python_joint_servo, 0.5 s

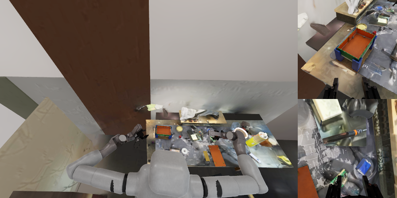R joints 28 79 -39 -72 4 -10 54, 452 -535 75, 42 16 -90, 90 -18 39, 44. L joints -53 78 80 -120 -62 11 -12, 410 126 159, 48 -73 -50, -84 -55 0, 50. Camera -63 66 1197, 65 3 -76, 4 -100 -1
right.servo_j([0.486, 1.382, -0.688, -1.252, 0.064, -0.180, 0.938])
right.gripper.move(0.044)
left.servo_j([-0.932, 1.358, 1.402, -2.097, -1.085, 0.191, -0.206])
left.gripper.move(0.050)

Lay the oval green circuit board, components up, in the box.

right.servo_j([0.395, 1.361, -0.619, -1.143, 0.482, 0.203, 0.926])
right.gripper.move(0.050)
